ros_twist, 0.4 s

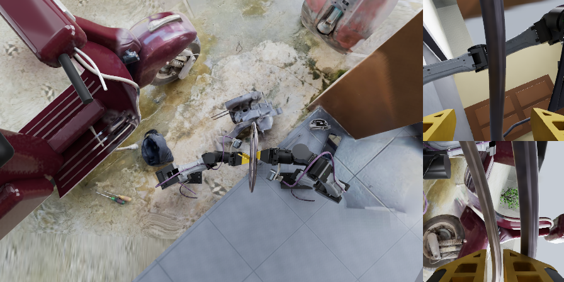R 94 -70 545, 9 97 -24, -16 25 95, 8. L 88 -44 332, -13 -93 33, -16 35 92, 55. Camera 0 6 1558, 15 11 -98, 1 -99 -11

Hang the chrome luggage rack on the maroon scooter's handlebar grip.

right_twist: {linear: {x: 0.000, y: -0.001, z: 0.000}, angular: {x: 0.01, y: -0.01, z: 0.00}}
right_gripper: {position: 0.000}
left_twist: {linear: {x: -0.005, y: -0.020, z: 0.008}, angular: {x: -0.02, y: -0.01, z: -0.01}}
left_gripper: {position: 0.055}
